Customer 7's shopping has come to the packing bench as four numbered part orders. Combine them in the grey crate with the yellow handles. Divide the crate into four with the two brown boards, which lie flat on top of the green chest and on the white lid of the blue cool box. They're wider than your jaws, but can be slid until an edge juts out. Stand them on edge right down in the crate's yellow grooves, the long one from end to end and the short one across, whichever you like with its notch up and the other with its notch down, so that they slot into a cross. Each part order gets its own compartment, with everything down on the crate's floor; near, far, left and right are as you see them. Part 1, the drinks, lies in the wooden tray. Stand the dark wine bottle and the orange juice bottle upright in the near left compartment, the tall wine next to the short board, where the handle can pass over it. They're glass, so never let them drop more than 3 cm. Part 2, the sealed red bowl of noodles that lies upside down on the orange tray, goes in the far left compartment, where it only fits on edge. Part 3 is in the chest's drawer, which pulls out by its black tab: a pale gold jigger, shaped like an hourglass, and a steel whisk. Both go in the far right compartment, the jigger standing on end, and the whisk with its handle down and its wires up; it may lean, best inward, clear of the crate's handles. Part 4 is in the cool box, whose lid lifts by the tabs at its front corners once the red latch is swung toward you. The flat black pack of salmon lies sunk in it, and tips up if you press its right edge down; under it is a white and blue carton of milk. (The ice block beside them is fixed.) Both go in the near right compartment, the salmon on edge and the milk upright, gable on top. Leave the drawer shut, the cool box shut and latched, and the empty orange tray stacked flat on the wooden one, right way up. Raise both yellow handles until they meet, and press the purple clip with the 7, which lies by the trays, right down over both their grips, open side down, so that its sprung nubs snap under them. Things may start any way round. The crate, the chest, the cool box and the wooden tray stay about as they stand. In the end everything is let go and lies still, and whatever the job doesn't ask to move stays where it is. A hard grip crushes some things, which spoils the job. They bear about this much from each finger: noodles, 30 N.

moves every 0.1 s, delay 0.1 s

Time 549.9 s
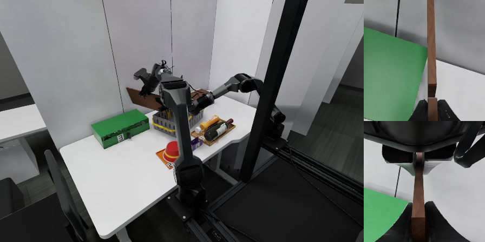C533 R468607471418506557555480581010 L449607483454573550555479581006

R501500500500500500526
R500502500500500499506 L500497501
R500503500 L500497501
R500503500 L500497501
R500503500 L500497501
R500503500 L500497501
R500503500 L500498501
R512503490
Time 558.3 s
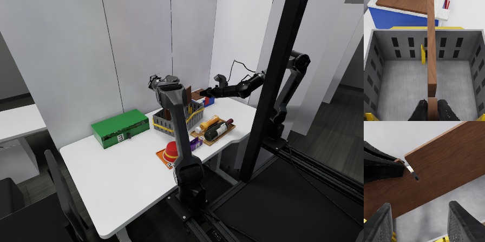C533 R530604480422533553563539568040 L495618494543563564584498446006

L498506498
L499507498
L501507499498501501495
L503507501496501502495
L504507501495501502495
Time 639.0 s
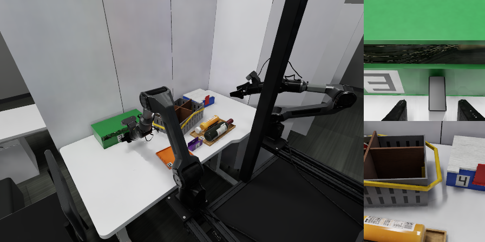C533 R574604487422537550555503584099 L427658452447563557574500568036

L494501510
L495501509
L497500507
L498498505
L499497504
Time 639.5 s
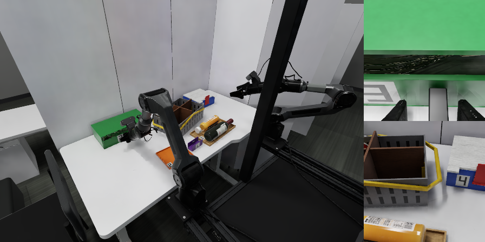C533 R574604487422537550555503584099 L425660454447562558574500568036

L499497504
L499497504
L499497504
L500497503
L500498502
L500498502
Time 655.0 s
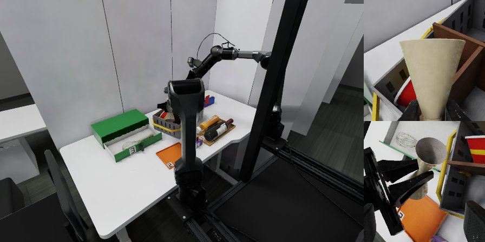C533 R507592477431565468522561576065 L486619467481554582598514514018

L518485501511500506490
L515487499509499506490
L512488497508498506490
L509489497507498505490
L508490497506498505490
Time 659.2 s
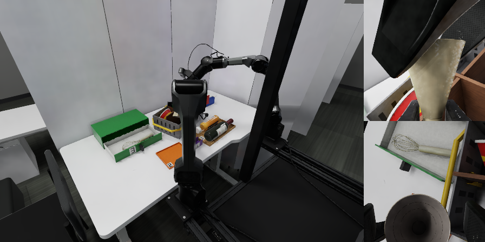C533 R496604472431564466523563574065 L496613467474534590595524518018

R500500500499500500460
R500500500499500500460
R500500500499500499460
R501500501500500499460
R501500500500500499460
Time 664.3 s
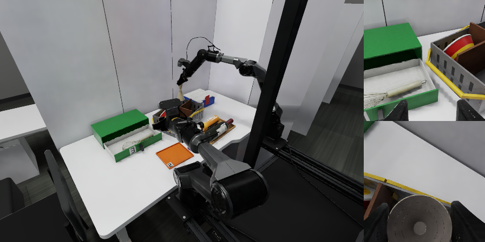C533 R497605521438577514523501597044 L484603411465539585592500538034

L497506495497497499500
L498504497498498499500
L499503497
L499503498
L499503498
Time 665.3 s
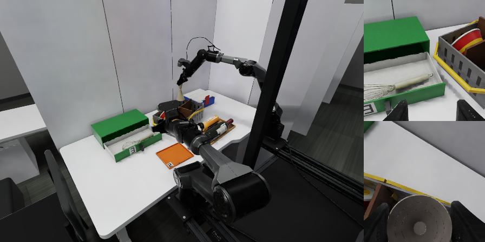C533 R496605521438577514523501597044 L483604409462542583591500541034

hold
R499512499
R498524498
R498536499
R497542499500499501490
R496529498
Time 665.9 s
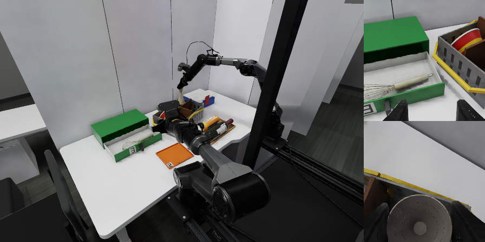C533 R497614522439578515524501597044 L483604409463542583591500541034

R496528499
R497528500
R498529500
R498529499
R498527499
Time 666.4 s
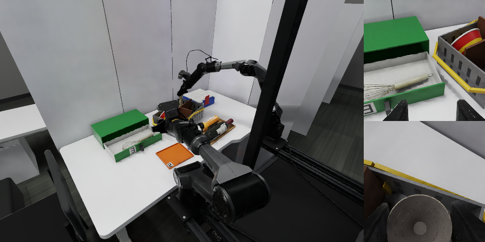C533 R497624521437576515523500597044 L483604409463542583591500541034

R498525500
R498523500
R499516500
R499515500
R499515500
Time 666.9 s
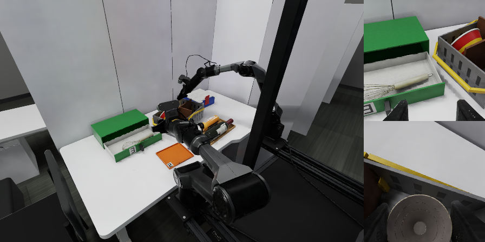C533 R496630521437576515523500597044 L483604409463542583591500541034

R499516500
R500517499
R500518499
R500515500
R500512500
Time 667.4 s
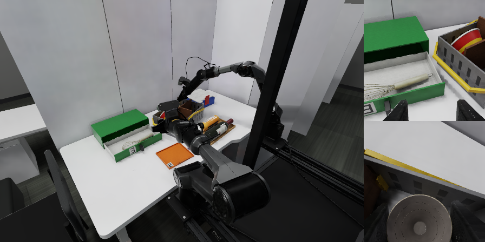C533 R496633521437576515523500597044 L483604409463542583591500541034

R500510500
R500509500
R500508499
R500509499
R500507499
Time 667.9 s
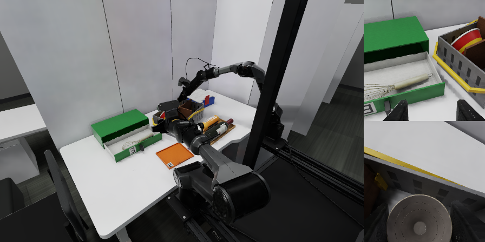C533 R496634521437576515523501597044 L483604409463542583591500541034

R500505500
R500502500
R500502500
R500502499
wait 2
R500501500500501500515
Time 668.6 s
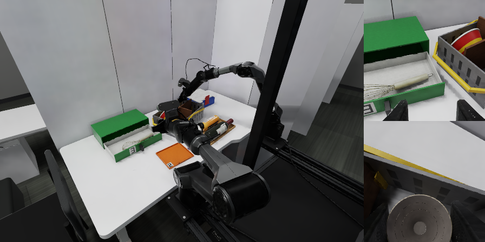C533 R496635521437576514523501597044 L483604409463542583591500541034

R500502500500501500515
R500502500500501500514
hold
hold
hold
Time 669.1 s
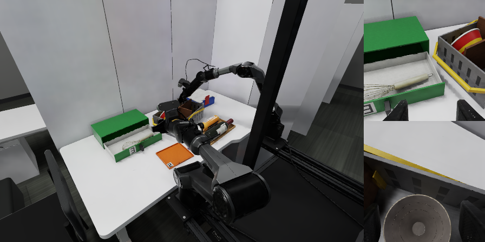C533 R496636521437576514524501597058 L483604409463542583591500541034

hold
R501498500
R501498500
R513480499
R526461498
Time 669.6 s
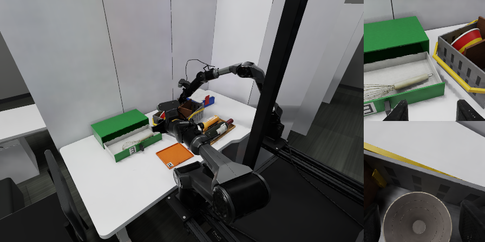C533 R497637521437577514524502597058 L483604409463542583591500541034

R534461505500505500500
R539470514500509500500
R540483519499511499500
R541492520499512498500
R540493521499513499500
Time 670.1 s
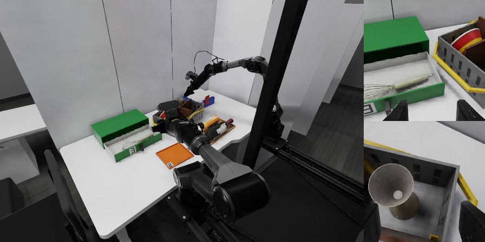C533 R510625525439576521533501594058 L483604409463542583591500541034

R540492522500514500500
R527493516500510501500
R527493515501510501500
R531493515501511501500
R538493517501513501500
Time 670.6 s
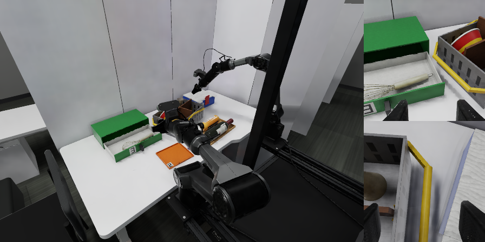C533 R524624532444577529548502588058 L483604409463542583591500541034

R528493514501510501500
R529494513501510501500
R533494512501511502500
R537495512501512502500
R529494511501510502500
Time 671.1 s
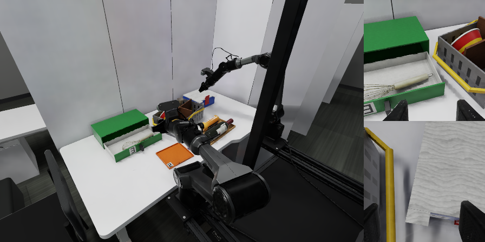C533 R537623538449577538561502579058 L483604409463542583591500541034

R524495508501508501500
R521495506501507501500
R520496504501507501500
R518496505501506501500
R515496504501505501500
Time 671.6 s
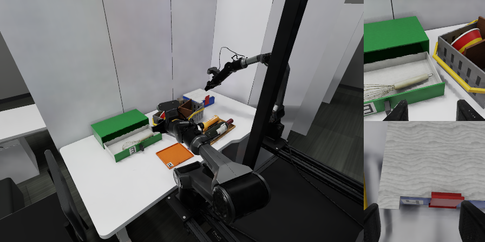C533 R547623541453577544570502571058 L483604409463542583591500541034

R513495504502504501500
R511495503502503501500
R510496503501503501500
R510496503501503501500
R509496502501503501500
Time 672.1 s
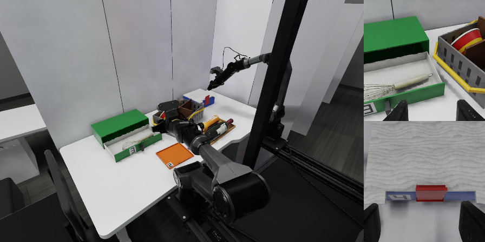C533 R552622542455576547574502568058 L483604409463542583591500541034

R506496502
R503496501
R502496501
R501497501
R501497501
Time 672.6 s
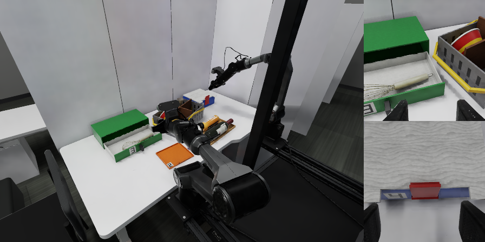C533 R554622542456576548575502566058 L483604409463542583591500541034

R501497501
R501497501
R500498500
hold
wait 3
R493510507497501497460
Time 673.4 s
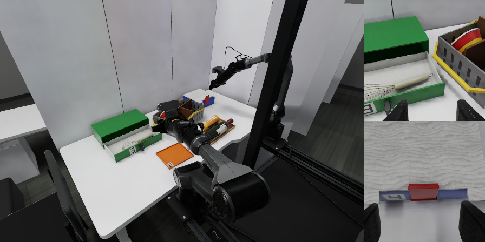C533 R554621542456575549575502566058 L483604409463542583591500541034

R486519514493501494460
R483527519490502492460
R483533518488502490476
R485533516488502490491
R486531515489502491500
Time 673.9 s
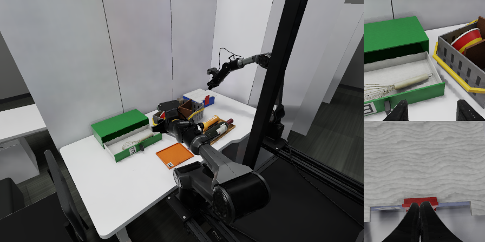C533 R549628550462582544577501563000 L483604409463542583591500541034

R487528513490502491500
R487527513490502492500
R492526507493501494500
R497526501495500496500
R499525497497500497500
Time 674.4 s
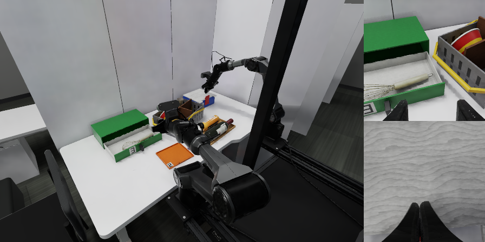C533 R544637556471589536579501561000 L483604409463542583591500541034

R499525498
R498519498
R498514498
R504509492
R510507486
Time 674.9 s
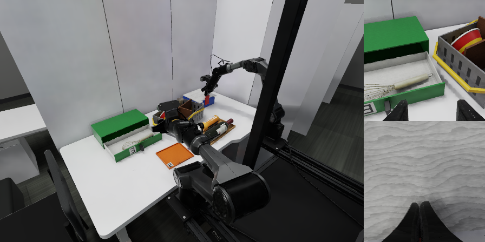C533 R545643555472589535579500561000 L483604409463542583591500541034

R514507482
R516505481
R517507481498501499500
R515508483
R511507487
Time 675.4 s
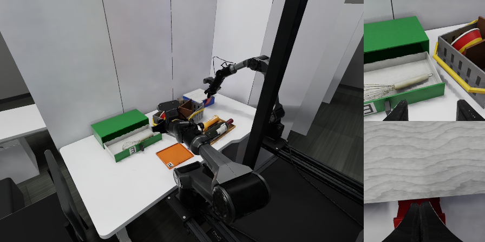C533 R550644549473590535579501561000 L483604409463542583591500541034

R507505493
R504503497
R503491498
R502480498
R502483498
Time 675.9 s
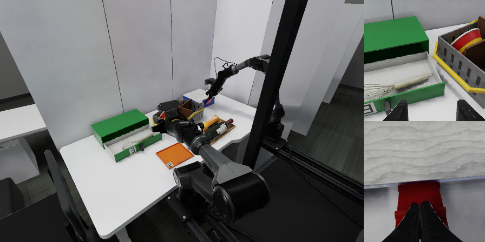C533 R551644547473590535579501561000 L483604409463542583591500541034

R502489499
R501497498
R501499498
R501499498
R501499499
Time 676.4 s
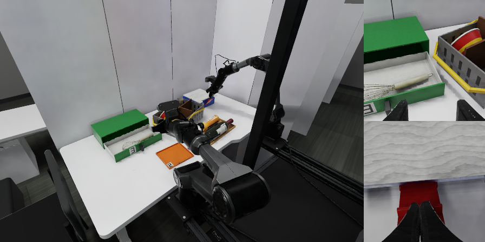C533 R552641546473590535579501561000 L483604409463542583591500541034

hold
hold
hold
hold
hold
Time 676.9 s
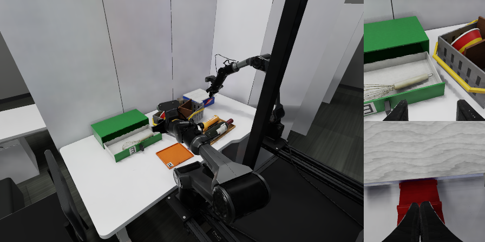C533 R552640546473590534579501561000 L483604409463542583591500541034

R508492495504500503500
R515484491507501506500
R520480488511502509500
R520480488513502510500
R518490494515502512500
R516499501517503513500
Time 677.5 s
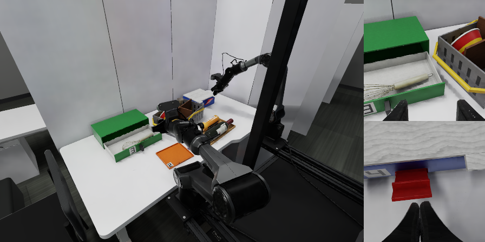C533 R558634542467584544581501559000 L483604409463542583591500541034

R515507507519503513500
R515510510521504514500
R515511512522505514500
R516510514522505514500
R514515518521505512500
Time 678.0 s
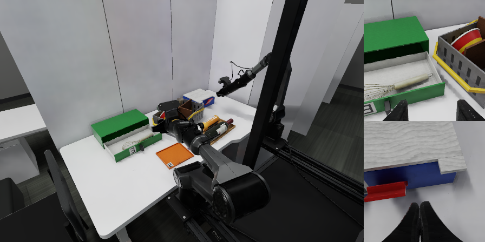C533 R565637544456562565584502555000 L483604409463542583591500541034

R513519521520505511500
R508524523516504509500
R504527525513504506500
R498530526510502504500
R494531528509502503500
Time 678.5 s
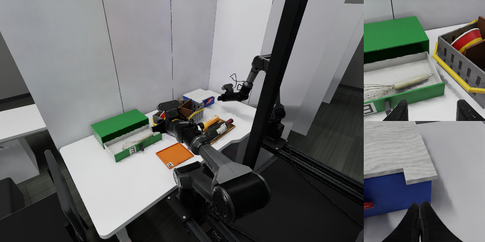C533 R569646553454541579587502549000 L483604409463542583591500541034

R487520530506501502500
R479510529504500501500
R484503519
R492505508
R498498501
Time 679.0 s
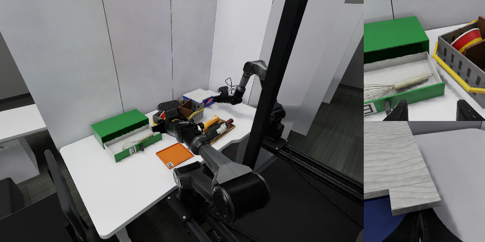C533 R563652564454534582587502549000 L483604409463542583591500541034

R499489500
R499482500
R498476501
R496471503
R495470504
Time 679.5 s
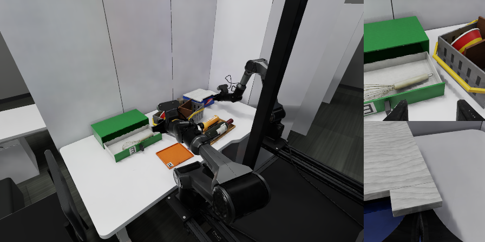C533 R563648564454537581587502549000 L483604409463542583591500541034

R491462510
R486454515503499501500
R482447519504499501500
R479447521503499501500
R478450522503498501500
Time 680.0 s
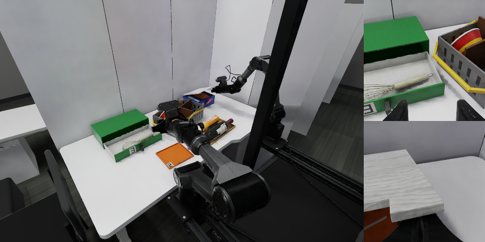C533 R559634569454537581587501549000 L483604409463542583591500541034

R477453522
R477459523
R476462524502498500500
R476467524
R476475524
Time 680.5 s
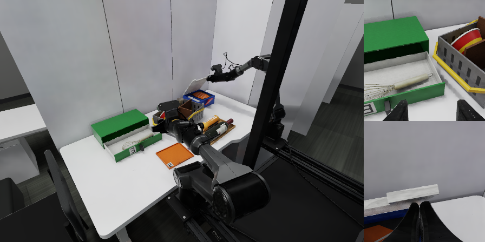C533 R550617579452536580586501551000 L483604409463542583591500541034

R478485521
R481491518500499500500
R484493514
R487495510
R489496508
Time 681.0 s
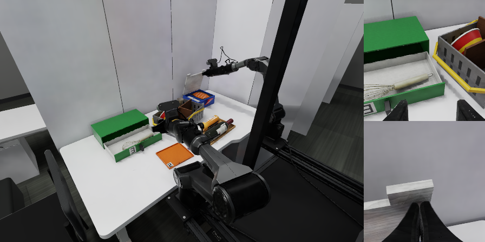C533 R543611587452536580586501552000 L483604409463542583591500541034

R490497508
R490497507502499501500
R490497507
R491497507
R490497507
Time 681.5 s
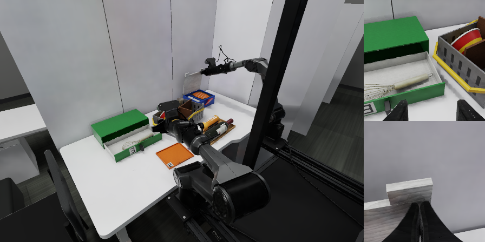C533 R540610590451536580585501552000 L483604409463542583591500541034

R492497505
R494498502
R496499501
R496499501
R496498500
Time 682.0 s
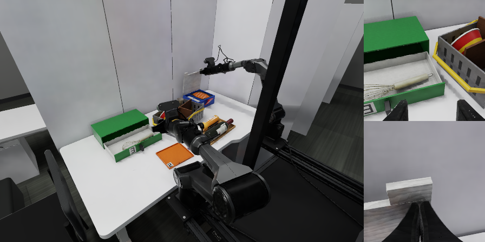C533 R539610591451536579585501552000 L483604409463542583591500541034

R496498500
R496498500
R497499500
R498499501
hold
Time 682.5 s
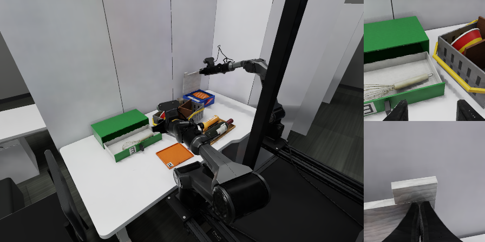C533 R538610591451535579585501553000 L483604409463542583591500541034

hold
hold
hold
R508495488500499499500
R515492475
R513496476501496492500
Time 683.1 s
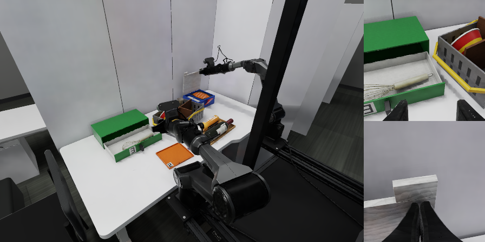C533 R539610590451535580585500553000 L483604409463542583591500541034

R508502483502493485500
R503514490501490478500
R502526491498489475500
R501529493497488474500
R500529495498488475500
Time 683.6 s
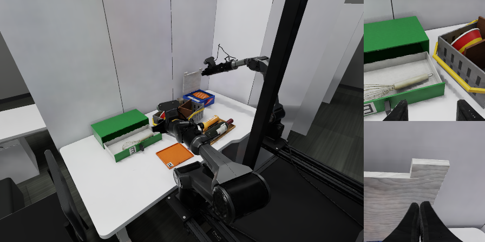C533 R540610584450543575575478562000 L483604409463542583591500541034

R500531496497488476500
R501532496497488476500
R503531495497487476500
R504530495497486475500
R506530494497486475500
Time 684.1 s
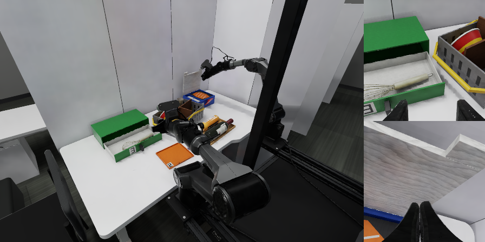C533 R539617583452555568556461572000 L483604409463542583591500541034

R507530494497486476500
R509529494497486476500
R510529494497486477500
R511528493497485477500
R512528492497485477500
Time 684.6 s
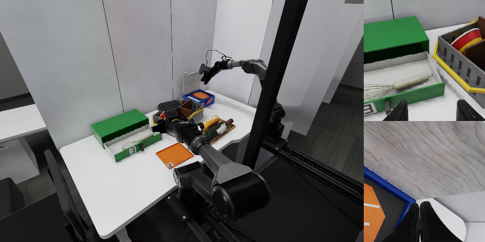C533 R539626582457569558524447581000 L483604409463542583591500541034

R513527492496484477500
R514527492496484477500
R515526491495484478500
R516526491495484478500
R518526490494484478500
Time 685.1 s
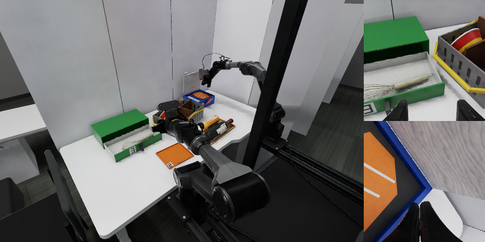C533 R541632580463579549493445583000 L483604409463542583591500541034

R519525490494483478500
R520525489494483479500
R520525488494483479500
R518533490494487484500
R516541493494492488500
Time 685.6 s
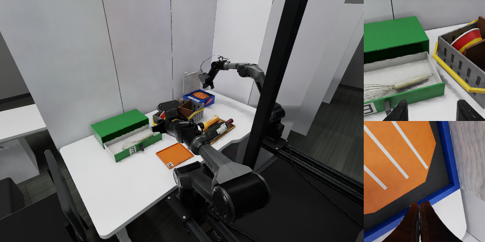C533 R545639577473588538457453577000 L483604409463542583591500541034

R513540495495497492500
R512536496496499495500
R511530497497501496500
R510526498498501497500
R510526498497501497500
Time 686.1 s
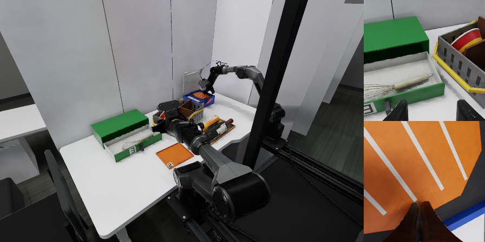C533 R545649576476590536453457577000 L483604409463542583591500541034

R510527497497501497500
R510525496496501497500
R511521495496501497500
R511516495496501497500
R510512495496501497500
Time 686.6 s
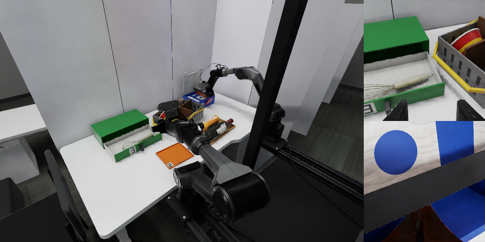C533 R546653577476590537453456576000 L483604409463542583591500541034

R509497494496501497500
R509483494496501497500
R508470494496501497500
R507458495498501498500
R504452488500508500500
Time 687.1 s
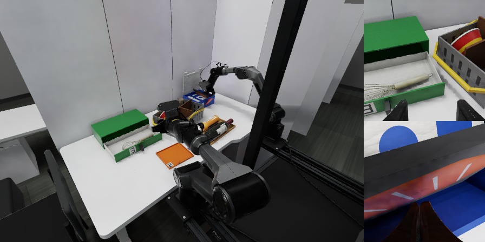C533 R547649576477591534452459578000 L483604409463542583591500541034

R501450479501516501500
R500456473501522502500
R501464470501525503500
R504476471501526502500
R506484473500526502500
